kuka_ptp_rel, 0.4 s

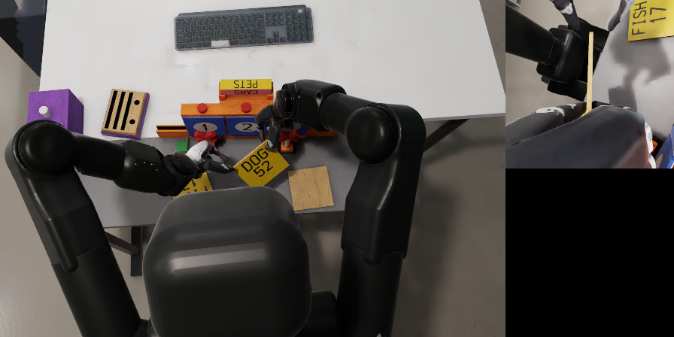R joints -116 -32 135 7 75 12 24, 412 -56 189, -61 20 -76, 76 39 -51, 4, tips -21 99 164, -22 129 171, -27 102 120, -46 104 116, -64 103 111. L joints -112 35 -117 -32 -134 11 54, 373 31 190, -7 -76 -65, 76 39 -53, 34, tips -6 89 165, -5 143 176, 7 100 122, 26 105 118, 44 108 116. Camera 55 -34 1146, 31 1 -95, -2 -100 -2

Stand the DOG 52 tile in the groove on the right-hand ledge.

R: PTP_REL {A1 1.13, A2 -9.64, A3 1.46, A4 -3.19, A5 -1.46, A6 -2.84, A7 -7.31}
R: GRIP(0.0)
L: PTP_REL {A1 -0.46, A2 5.18, A3 -7.59, A4 3.57, A5 18.07, A6 4.97, A7 -12.70}
L: GRIP(50.5)
L: SET_thumb({thumb_x -0.2, thumb_y -2.6, thumb_z 0.6})
L: SET_index({index_x -0.3, index_y 3.5, index_z 0.6})
